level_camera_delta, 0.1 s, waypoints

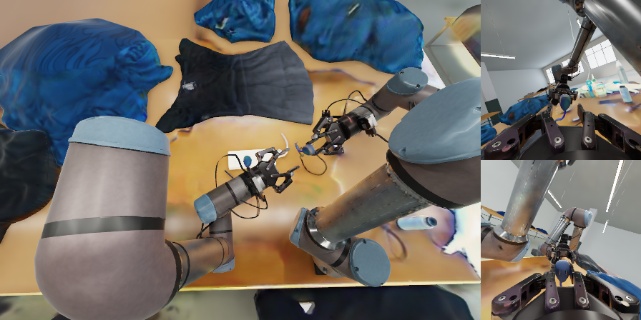R 242 514 259, -86 8 -51, -49 -43 76, 33. L 166 511 217, 85 1 52, 48 34 -81, 58. Camera 764, 1 92 38, 100 -1 0

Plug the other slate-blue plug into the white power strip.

R478496491486501503467 L500500500500500500500
